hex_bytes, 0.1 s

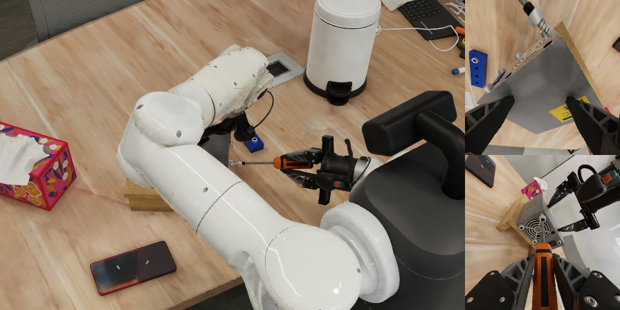R 123 928 873, -87 25 43, 0 -86 51, 24. L -52 908 929, -30 92 24, -64 -1 -77, 75. Camera 1072, 0 72 70, 100 -1 0

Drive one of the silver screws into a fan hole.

8027E97F77D07F3794FFF80080080080080080015D
